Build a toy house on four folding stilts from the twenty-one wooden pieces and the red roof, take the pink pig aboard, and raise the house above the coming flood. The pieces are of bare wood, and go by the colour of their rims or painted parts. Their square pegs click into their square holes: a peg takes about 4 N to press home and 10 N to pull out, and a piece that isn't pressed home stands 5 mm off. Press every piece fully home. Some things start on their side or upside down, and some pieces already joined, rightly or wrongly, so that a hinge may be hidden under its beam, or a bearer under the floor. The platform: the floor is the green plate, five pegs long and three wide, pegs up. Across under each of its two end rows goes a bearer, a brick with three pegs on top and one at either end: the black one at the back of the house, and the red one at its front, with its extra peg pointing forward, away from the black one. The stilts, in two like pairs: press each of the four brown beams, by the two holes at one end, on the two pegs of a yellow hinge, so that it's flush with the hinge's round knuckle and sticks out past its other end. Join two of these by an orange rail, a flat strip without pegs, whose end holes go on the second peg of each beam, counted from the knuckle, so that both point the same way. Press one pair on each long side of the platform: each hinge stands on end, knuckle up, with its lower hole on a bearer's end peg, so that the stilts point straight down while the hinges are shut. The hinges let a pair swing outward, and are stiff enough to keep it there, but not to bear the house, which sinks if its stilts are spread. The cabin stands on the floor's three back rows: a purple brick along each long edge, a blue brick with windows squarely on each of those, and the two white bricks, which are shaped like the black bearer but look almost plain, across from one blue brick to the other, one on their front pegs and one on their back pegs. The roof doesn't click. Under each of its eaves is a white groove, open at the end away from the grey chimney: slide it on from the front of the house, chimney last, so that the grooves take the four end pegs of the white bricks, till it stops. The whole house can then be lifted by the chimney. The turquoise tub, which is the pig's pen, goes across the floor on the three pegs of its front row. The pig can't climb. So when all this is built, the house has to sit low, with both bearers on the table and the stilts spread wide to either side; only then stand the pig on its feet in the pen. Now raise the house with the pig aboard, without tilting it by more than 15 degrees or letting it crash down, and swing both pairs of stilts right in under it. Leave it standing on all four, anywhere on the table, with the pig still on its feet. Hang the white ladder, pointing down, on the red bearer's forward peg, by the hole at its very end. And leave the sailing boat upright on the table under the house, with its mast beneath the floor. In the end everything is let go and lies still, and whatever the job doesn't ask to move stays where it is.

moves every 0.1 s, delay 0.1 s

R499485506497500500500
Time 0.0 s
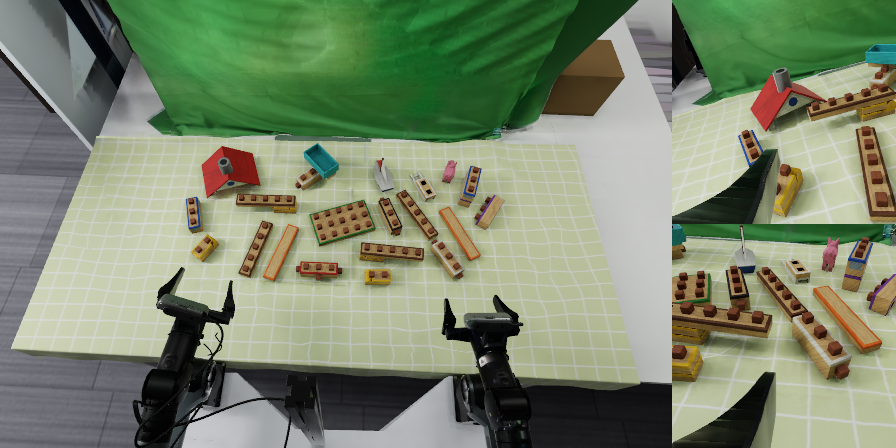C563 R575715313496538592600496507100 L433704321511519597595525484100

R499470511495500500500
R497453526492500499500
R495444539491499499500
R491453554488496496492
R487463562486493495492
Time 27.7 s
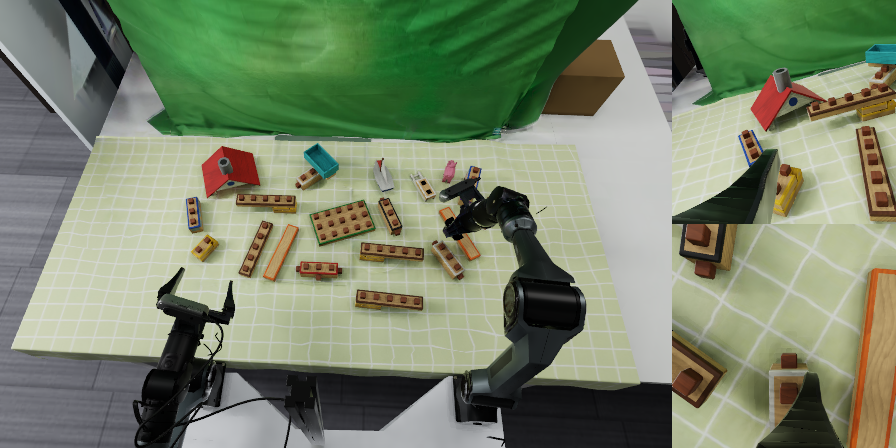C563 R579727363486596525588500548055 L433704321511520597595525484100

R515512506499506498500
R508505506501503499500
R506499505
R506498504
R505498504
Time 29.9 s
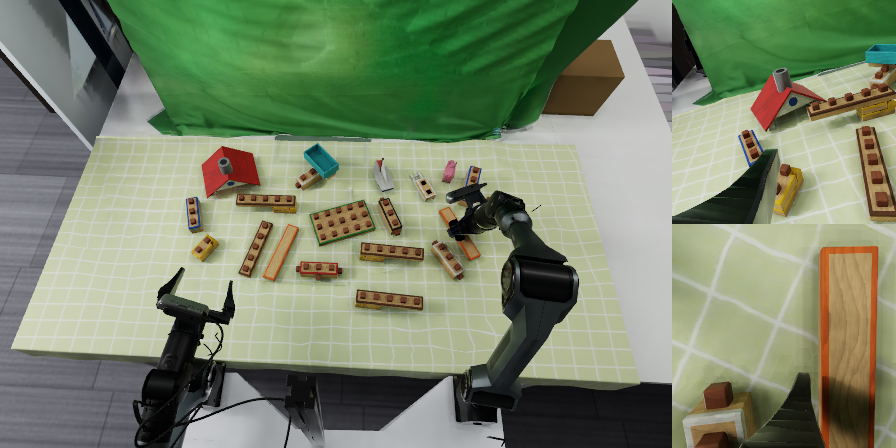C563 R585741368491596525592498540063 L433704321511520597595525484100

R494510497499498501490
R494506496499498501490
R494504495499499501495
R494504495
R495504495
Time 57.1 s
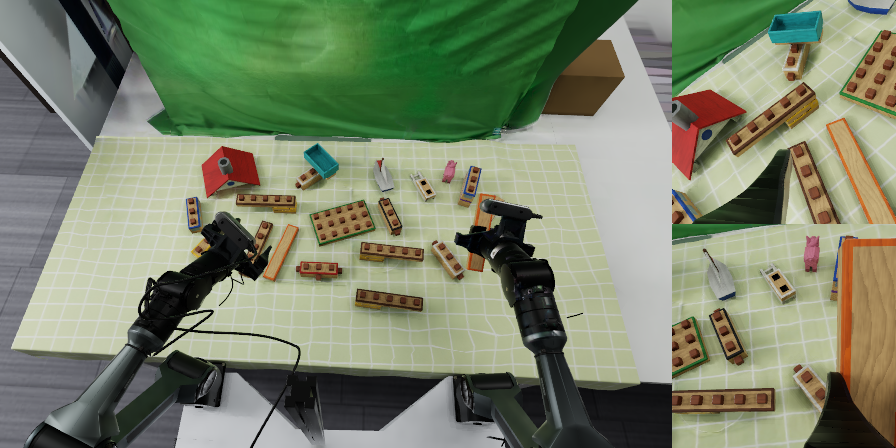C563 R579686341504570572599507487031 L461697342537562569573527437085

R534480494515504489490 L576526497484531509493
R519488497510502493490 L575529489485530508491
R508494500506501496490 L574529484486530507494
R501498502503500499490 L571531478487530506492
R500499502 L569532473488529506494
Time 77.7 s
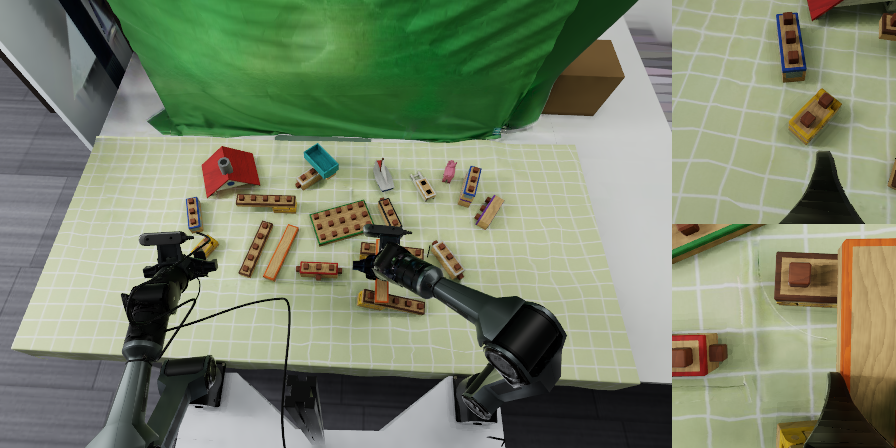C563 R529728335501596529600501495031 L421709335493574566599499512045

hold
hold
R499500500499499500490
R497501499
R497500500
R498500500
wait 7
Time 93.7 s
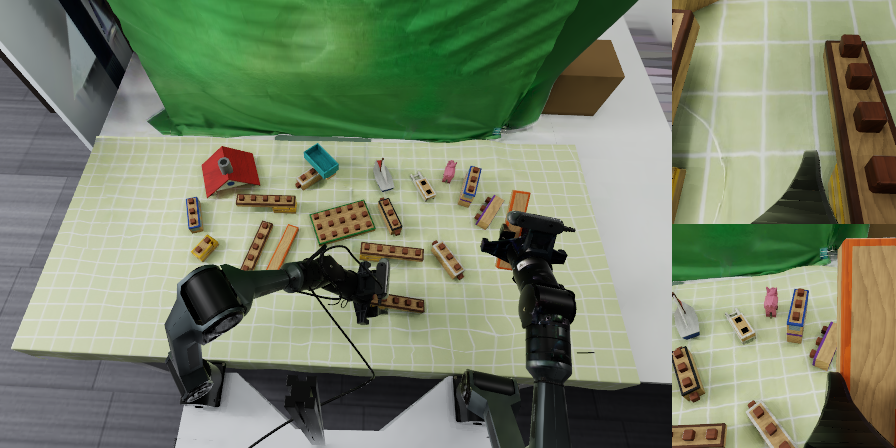C563 R589679338514556582599499484031 L531738317566575495494499400058

L501501501500500500492
hold
hold
hold
hold
L500500500500500500460
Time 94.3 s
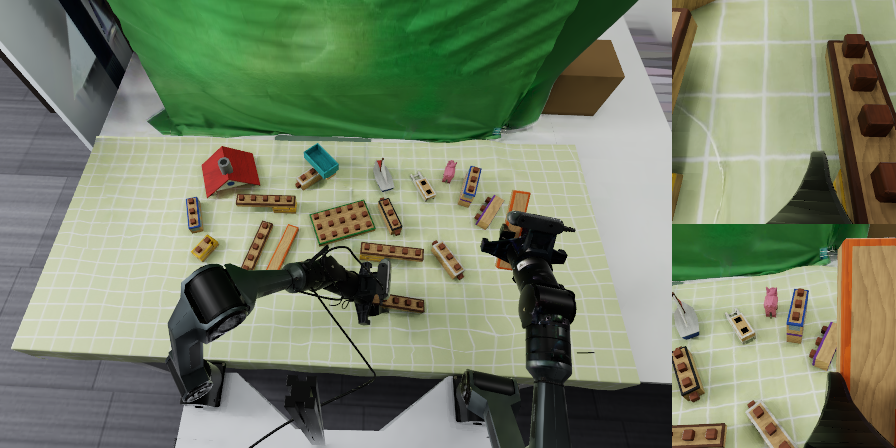C563 R590679338514556582599498484031 L532739317566575495494499400051

L500500500500500500460
L500500500500500500464
L500500500500500500470
L500500500500500500469
L500500500500500500469
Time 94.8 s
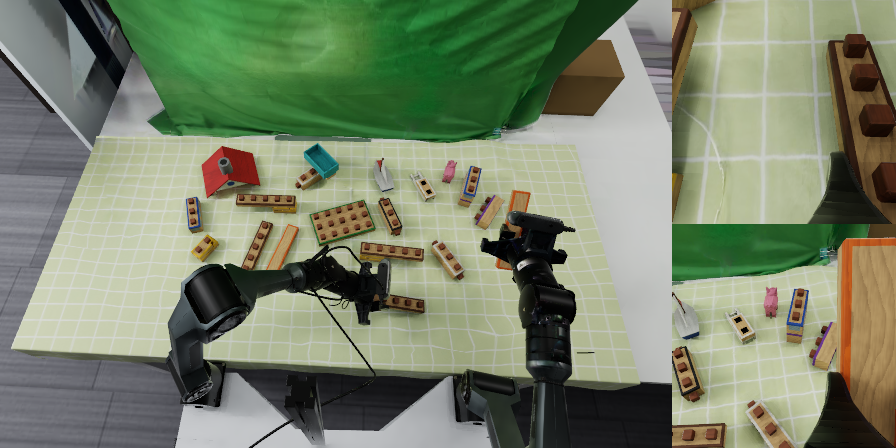C563 R590679338514556582599498484031 L532739317566575495494499400031

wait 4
L499484501
L499468503501499500490
L496456524509493500490
L494449544517487499490
L490450560523481497490
L487452569526477496490
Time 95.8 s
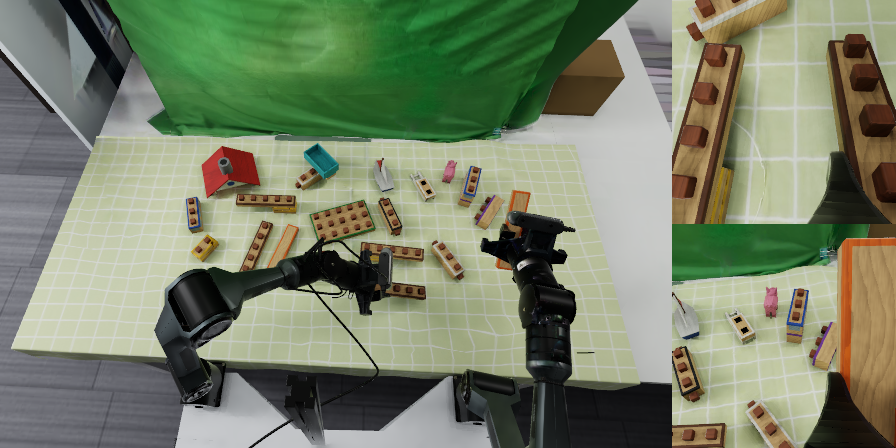C563 R590679338514556582599498484031 L531727324565576507500509400031

L486460570528477490490
L488465568530478487490
L490477546522487488490
L495484524514494488490
L503492503506504488490
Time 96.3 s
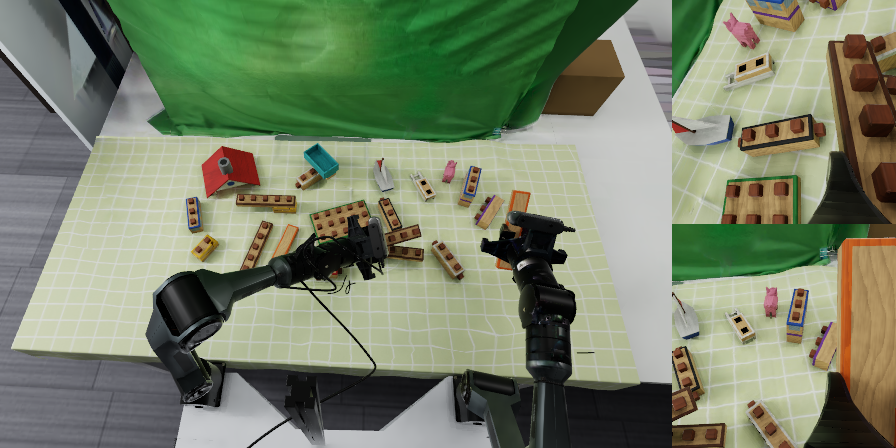C563 R590679338514556582599498484031 L528716349565559548528540413031

L512493492504510485490
L520502467496520482490
L524512446488527482490
L517526432479529488490
L509535428474529494490
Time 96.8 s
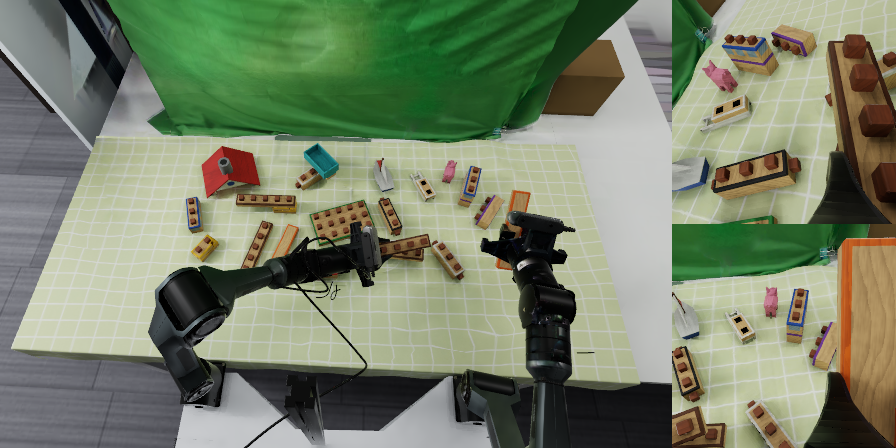C563 R590679338514556582599498484031 L533717340583546532517534407031

L499535435474524499490
L493533441475520502490
L490529461482513502490
L490527479488508501490
L493517491494504500490
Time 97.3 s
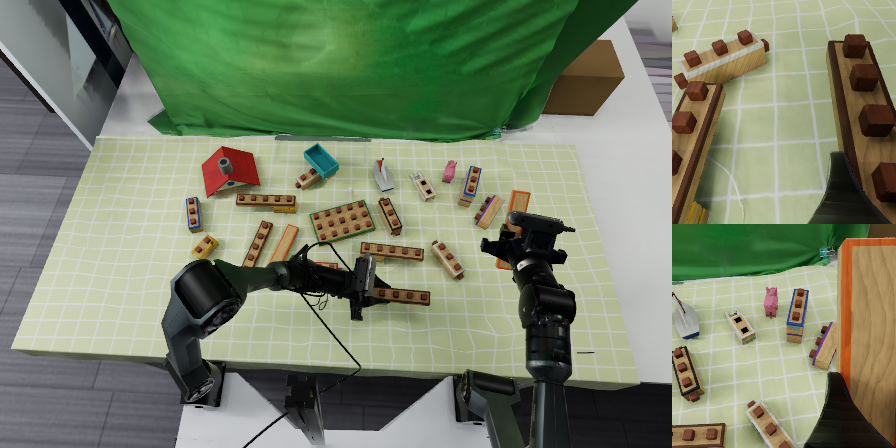C563 R590679338514556582599498484031 L532731318586551494490504401031

L496507495497502499490
L498501495
L499499495
L499499495
L498500496
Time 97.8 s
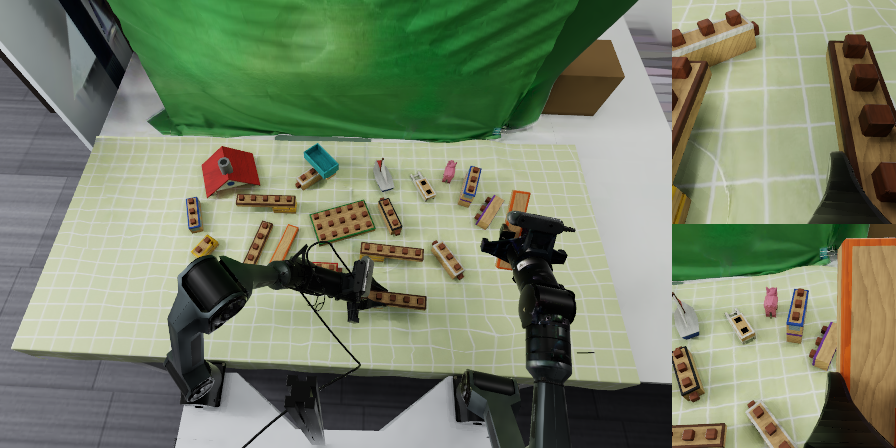C563 R590679338514556582599498484031 L531734317585551491489501401031

L499500497
hold
hold
hold
hold
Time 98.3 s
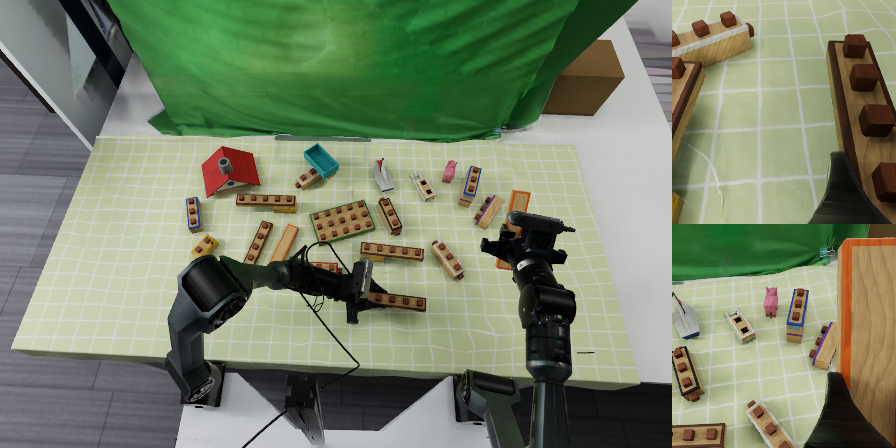C563 R590679338514556582599498484031 L530734316586550489488500401031

hold
L497504502
L494508505499500501490
L495509504
L497507502
L499504500
L500503499
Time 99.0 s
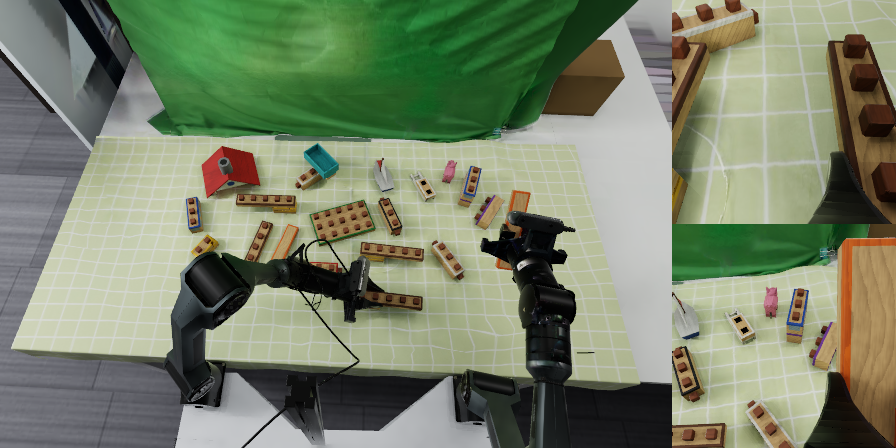C563 R590679338514556582599498484031 L529736318585551489488499401031

L500503499
L500502500
L501502500
hold
hold
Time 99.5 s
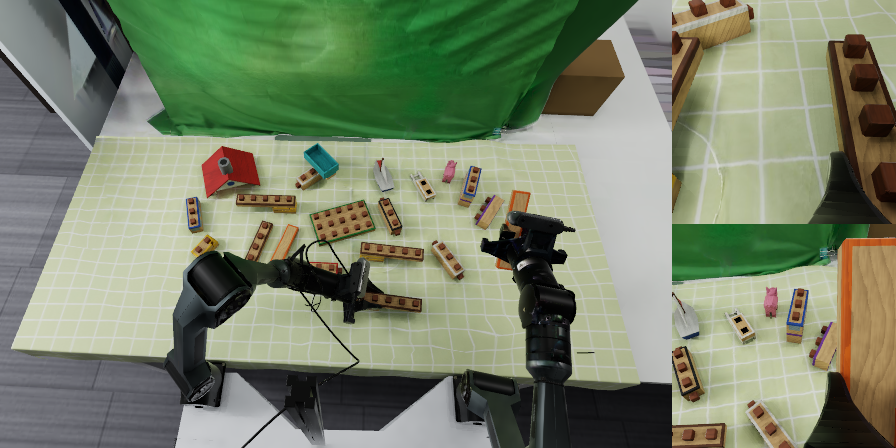C563 R590679338514556582599498484031 L529738317585551488487499401031

hold
hold
hold
hold
hold
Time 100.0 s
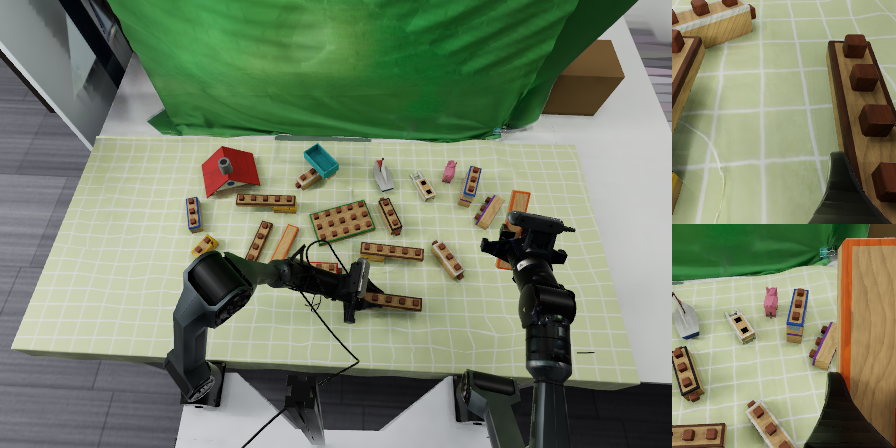C563 R590679338514556582599498484031 L529738318585551489488499401031

hold
R485508504495497504490 L500500500500500500515
R470517508490494509490 L500500500500500500515
R450526509482493513490 L500500500500500500512
R438533509476493515490
R432536502472495512490 L488488501
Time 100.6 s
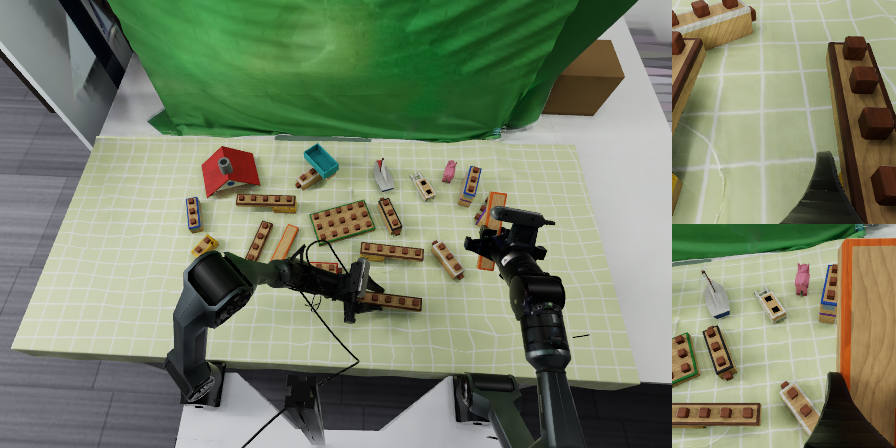C563 R578685340502567575599507491031 L529738318586551489488499401045

R430537495471496508490 L476476502
R431536486472499502490 L474455507504500497500
R433534479474501498490 L477440511508500494500
R441530475479502494490 L482435524513494492500
R448526473483503492490 L484437535515488492500
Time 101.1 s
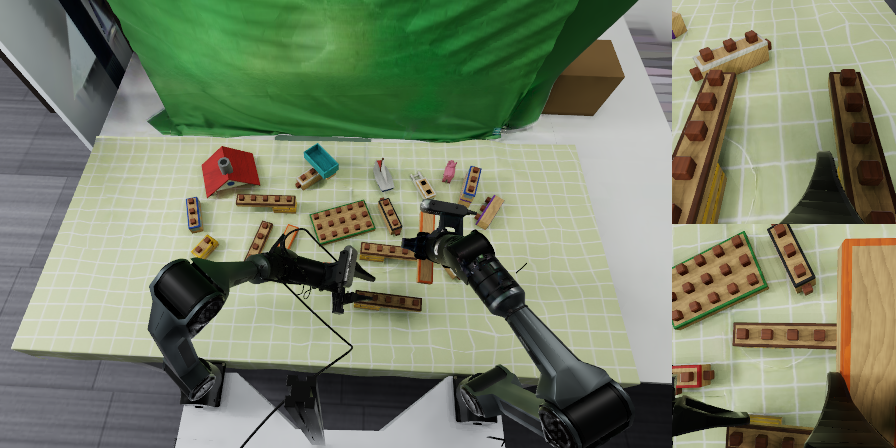C563 R548701337492590542599512493031 L522723322588547493489506401045

R461520476488503491490 L477448549515479495500
R471515480492504491490 L470458561513472497500
R485508489496503494490 L459464566511467498500
R495504496498502497490 L451468565510466499500
L443470558508466500500
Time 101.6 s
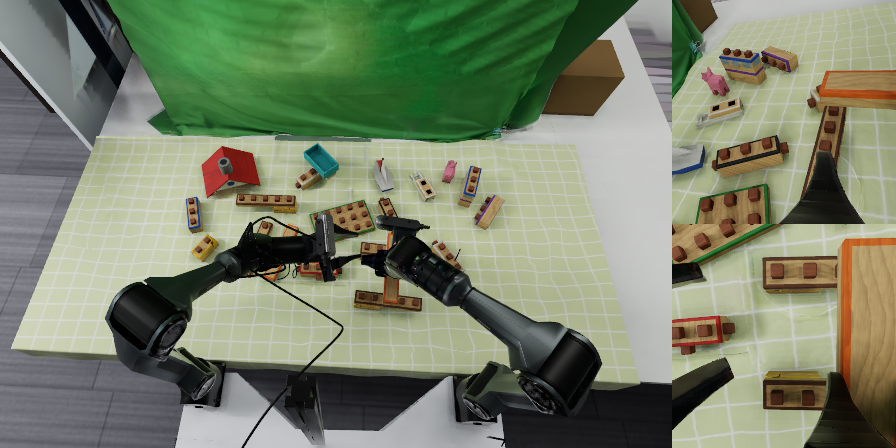C563 R533708328501596529599502489031 L512704342588538528520523405045

L438474552506466501500
L432477544504466501500
L428478539503466502500
L424480530501466501500
L421482524499466501500
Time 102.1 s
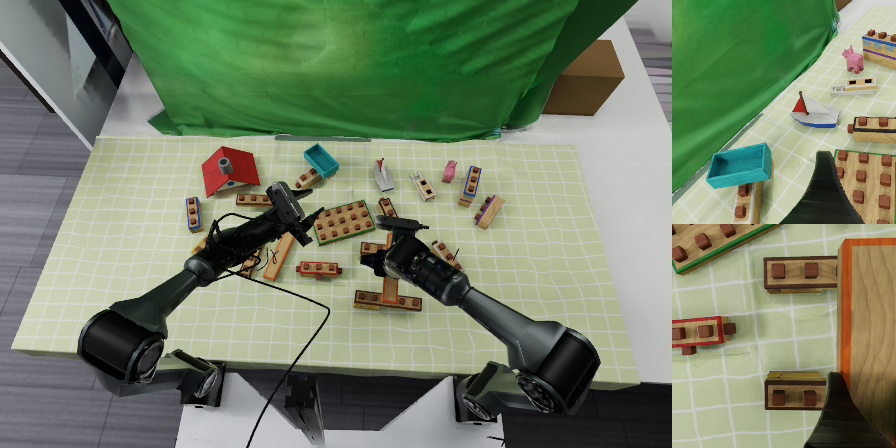C563 R532708329501596529599502489031 L488693363565534568561530427045

L418486514497467500500
L417488507495467499500
L409492493492464497500
L401495482489461495500
L414500474488465494500
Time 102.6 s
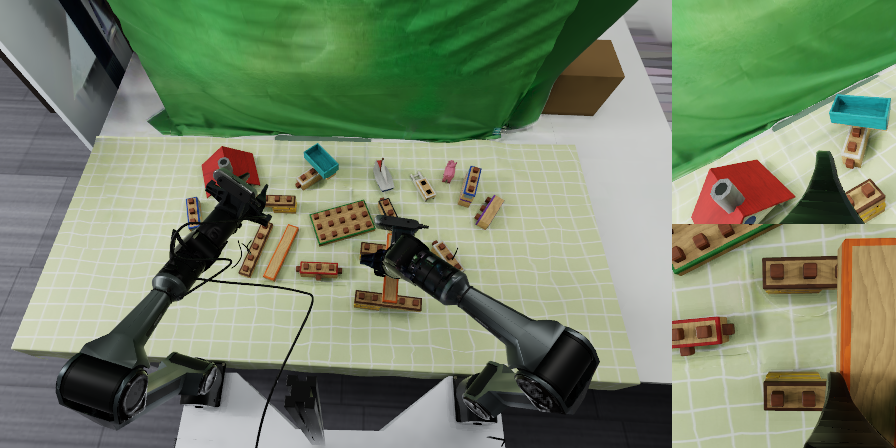C563 R532708329502596529599502489031 L454686369527536589588527462045

L432505470488472493500
L444510459486476491500
L447514448485475488500
L460526440481478485500
L473537436480481483500
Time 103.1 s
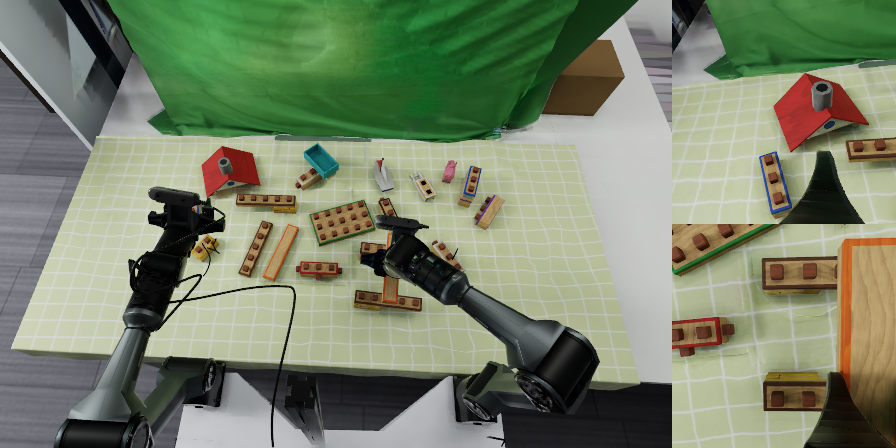C563 R533708329502596529599502488031 L425688356495551586599512499045

L489546447480488487500
L498550458482494490500
L501543471485498495500
L502534479489499497500
L502519487493500499500
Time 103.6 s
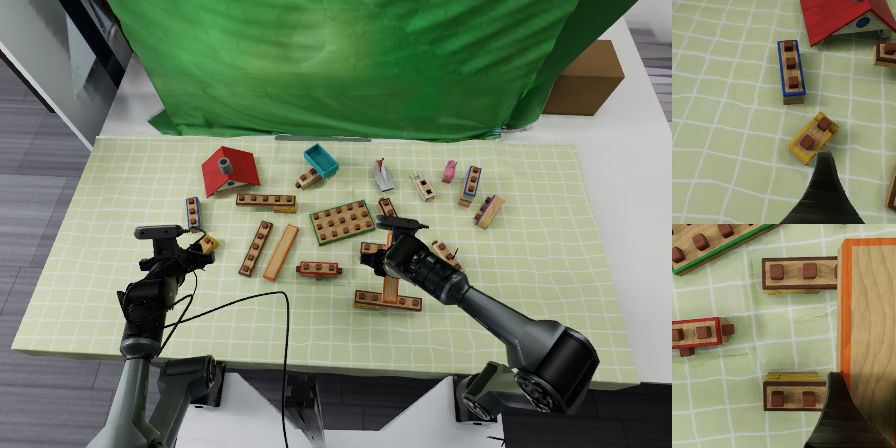C563 R533708329502596529599502488031 L420705338492571570599499512045

L501509492497500500500
L500503495
L500502496
L499501497
L499500497
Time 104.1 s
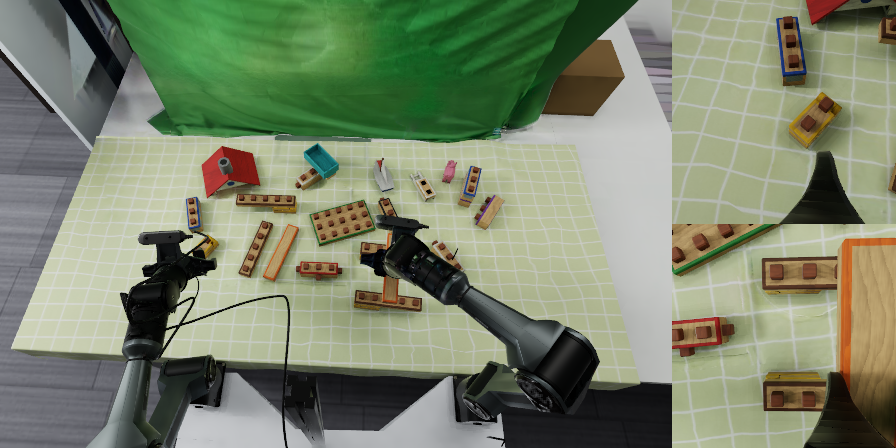C563 R533708329502596529599502488031 L421709336493574567599499512045

L499500497
L500501498
hold
hold
hold
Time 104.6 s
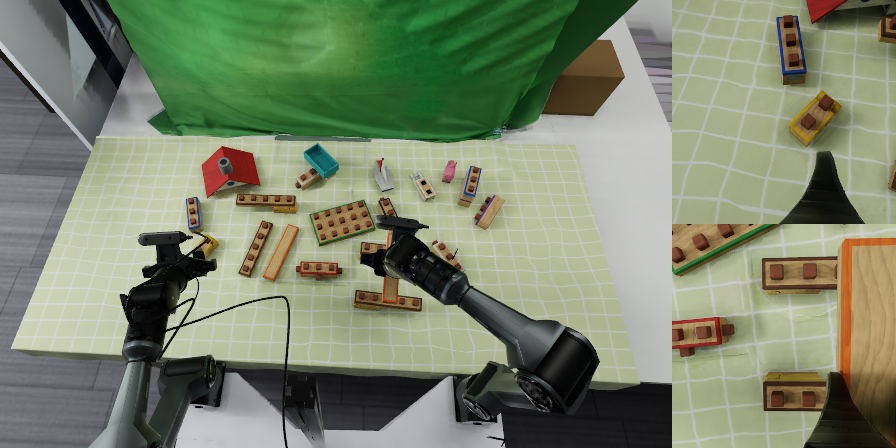C563 R533708329502596529599502488031 L421709336493574567599499512045

hold
R493512504
R486523509500501499490
R480536511
R476542512
R483539509
R492535507
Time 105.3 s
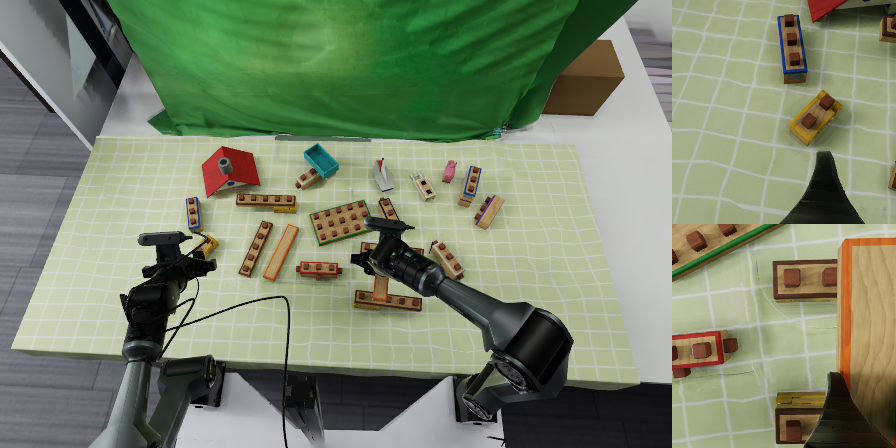C563 R528719333505596528599499488031 L421709336493574567599499512045

R498522503
R499511501
R500505500
R500503499
R500503499
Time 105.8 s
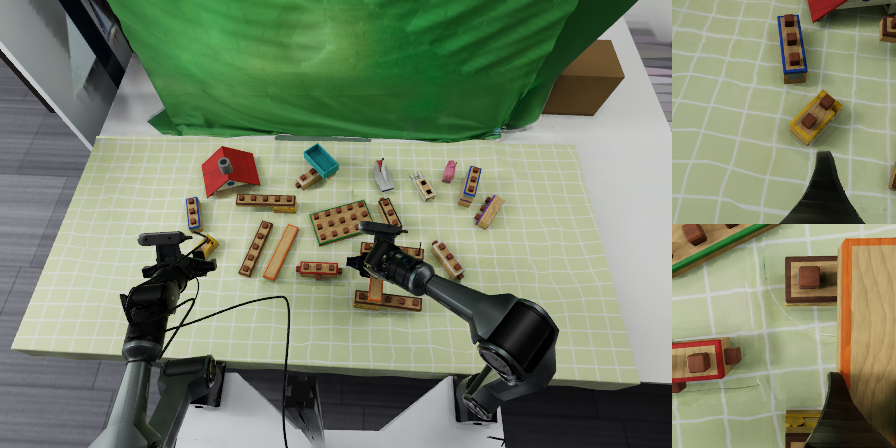C563 R526725334504596528599499489031 L421709336493574567599499512045

R500503499
R500503499
R500502499
hold
hold
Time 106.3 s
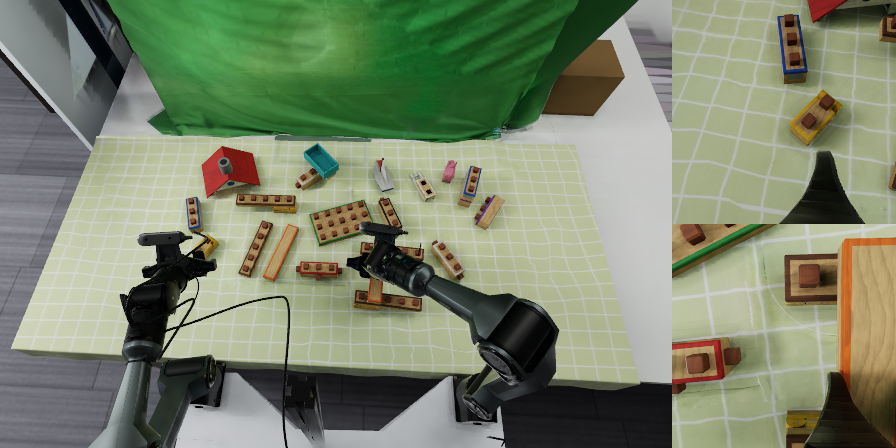C563 R526726334504596528599500488031 L421709336493574567599499512045

hold
R502504501
R503507502
R503507502
R502505501
R500502501
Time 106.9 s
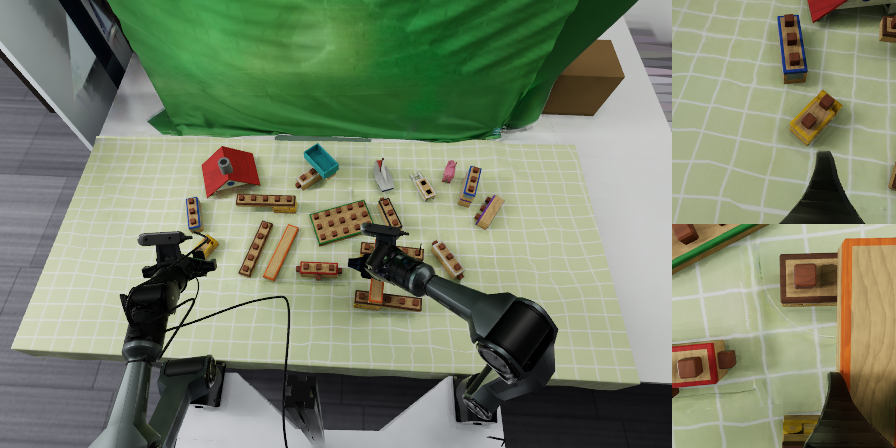C563 R527728334504596528599500488031 L421709336493574567599499512045

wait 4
R500500501
R500501501
hold
R500502501
R500502500
R500502500
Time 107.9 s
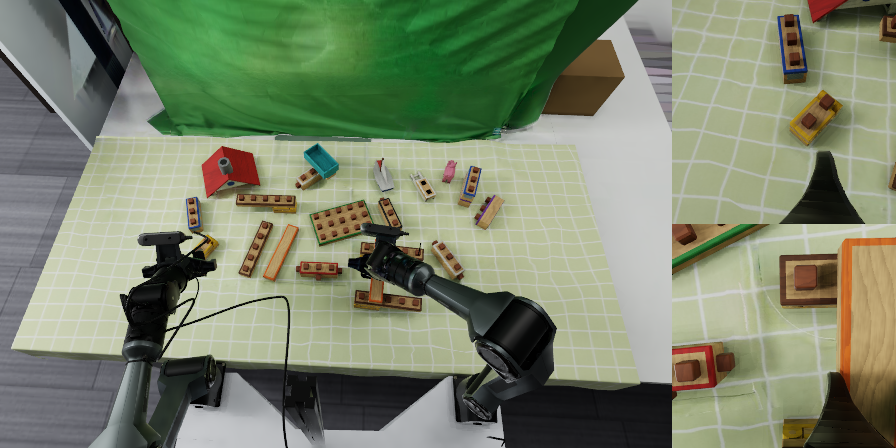C563 R527729335504596528599500488031 L421709336493574567599499512045

R500502500
R500503499
R501503499
R501504499
R501503499
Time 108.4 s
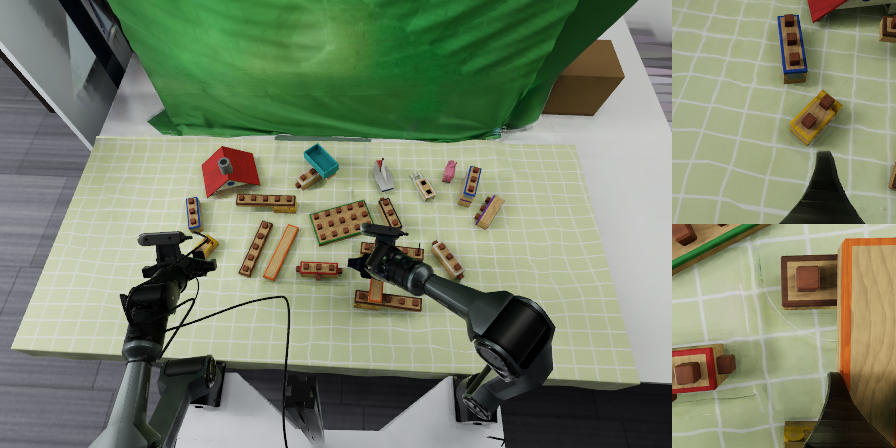C563 R527729335503596529599500488031 L421709336493574567599499512045

R501502499
hold
R501501499
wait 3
R504512494497501498490
R508523489494501496490
R511527485492502494490
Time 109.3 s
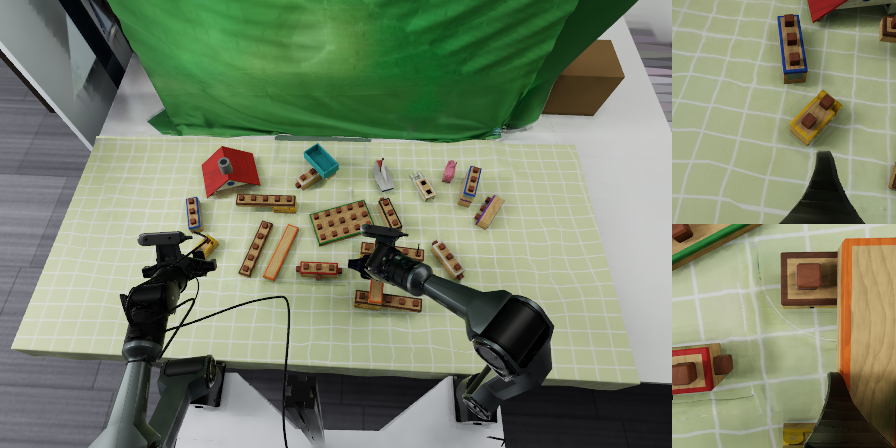C563 R527730335503596528599500488031 L421709336493574567599499512045

R516531480490502492490
R517531479489503492490
R516529479490503492490
R516528480490502492490
R516527480490502493490
R509517488494501496490
R503507496498500498490
R501503498499500499490
R500500500500500500490
hold
R501502498
R501502498
R501502499
R501502499
R501502498
R501502499
R501502499
R501502499
R501501499
R501501499
R501501499
hold
R501501499500500499515 L509501513494505499500
R501501499500500500515 L518503527488510499500
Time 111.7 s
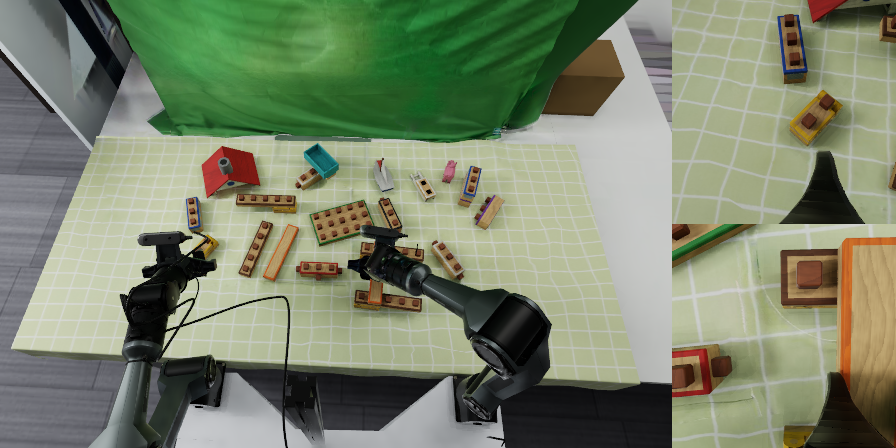C563 R527732335504596528599500487032 L421709336493574567599499512045

R500501499500500500512 L532508544482516500507
R497497502 L542515554478520500507
R496479500 L549525553477521502506
R495463498 L553533549477521502500
R517455504503499504500 L551535538480519503505
